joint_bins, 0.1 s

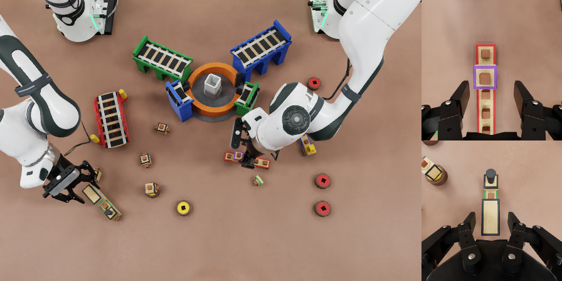R joints -13 35 25 -113 29 167 -69, 694 -379 84, 35 37 -86, 72 -69 0, 58. L joints -9 42 -27 -100 5 142 68, 555 119 63, -7 -26 -96, -98 20 2, 58. Camera 859 22 1059, -33 -1 -94, 0 100 -1

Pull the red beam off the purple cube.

128 128 128 128 128 128 128 168 127 129 128 128 128 129 128 168
